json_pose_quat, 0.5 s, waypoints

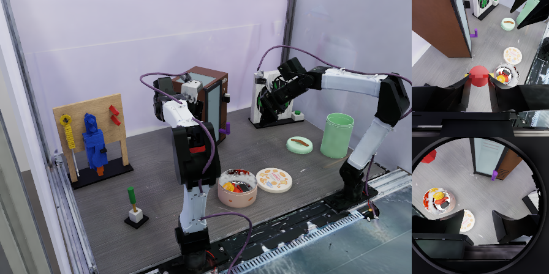R 316 -140 216, 55 52 -65, 70 -71 2, 77. L 329 139 253, 43 -78 -45, -87 -49 1, 38. Camera -624 606 853, 75 -40 -52, -47 -88 0
{"right": {"position": [0.316, -0.140, 0.216], "rotation": [0.149, -0.838, -0.350, -0.392], "gripper": 0.077}, "left": {"position": [0.329, 0.139, 0.253], "rotation": [0.271, 0.735, -0.428, 0.451], "gripper": 0.038}}

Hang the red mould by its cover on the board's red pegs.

{"right": {"position": [0.338, -0.220, 0.141], "rotation": [-0.005, -0.956, -0.198, -0.217], "gripper": 0.045}, "left": {"position": [0.394, 0.280, 0.266], "rotation": [0.088, 0.838, -0.145, 0.518], "gripper": 0.000}}
